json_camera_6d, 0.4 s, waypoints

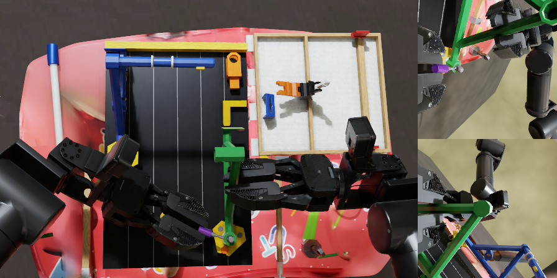R 39 73 728, -100 1 -7, -6 -69 72, 14. L -18 154 762, 86 45 25, -21 75 -62, 13. Camera 858, 8 -14 -99
{"right": {"position": [0.039, 0.073, 0.728], "rotation": [0.045, -0.722, -0.690, -0.059, -0.692, 0.720], "gripper": 0.014}, "left": {"position": [-0.018, 0.154, 0.762], "rotation": [0.472, -0.480, -0.739, -0.213, 0.752, -0.624], "gripper": 0.013}}

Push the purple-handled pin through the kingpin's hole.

{"right": {"position": [0.039, 0.073, 0.728], "rotation": [0.042, -0.724, -0.689, -0.057, -0.690, 0.722], "gripper": 0.000}, "left": {"position": [-0.017, 0.152, 0.762], "rotation": [0.472, -0.472, -0.745, -0.215, 0.758, -0.616], "gripper": 0.000}}
